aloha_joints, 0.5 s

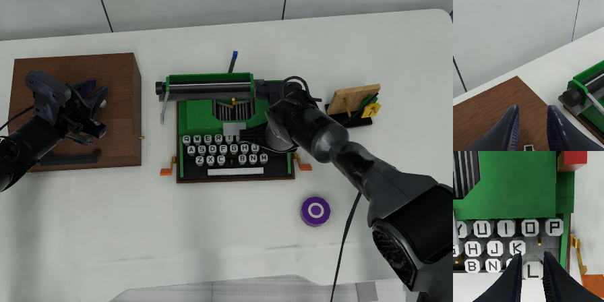R joints 30 113 -77 -7 49 35, 374 -133 80, 19 1 -98, -6 -100 -2, 14. L joints 2 107 -52 59 -40 -36, 465 189 164, 75 -55 -37, -59 -81 -1, 20. Camera 23 -17 946, 37 -2 -93, -7 -100 0
[0.032, 1.863, -0.916, 1.022, -0.703, -0.622, 0.20, 0.523, 1.966, -1.351, -0.125, 0.861, 0.616, 0.14]

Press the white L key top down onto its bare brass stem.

[0.044, 1.875, -0.935, 1.048, -0.700, -0.647, 0.21, 0.520, 1.976, -1.333, -0.160, 0.830, 0.613, 0.00]
